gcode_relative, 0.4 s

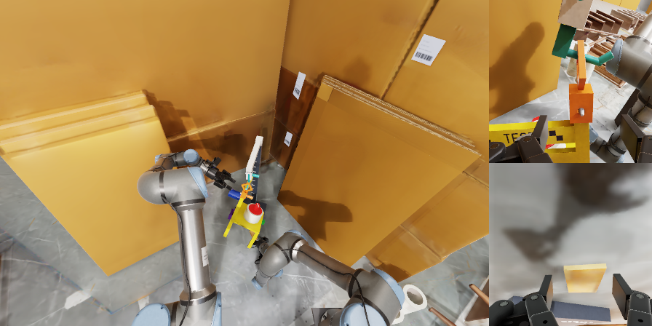R 617 -67 24, 67 24 -70, -34 94 -1, 58. L 672 105 625, -36 -85 -37, -92 27 28, 68. Camera -73 52 1576, 70 -1 -72, 0 -100 2

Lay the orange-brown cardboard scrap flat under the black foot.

T1 G91 G1 X-73.1 Y-29.2 Z38.6 A-0.2 B0.4 C0.5 S57.7
T2 G91 G1 X0.0 Y0.0 Z0.0 A0.0 B0.0 C0.0 S68.2
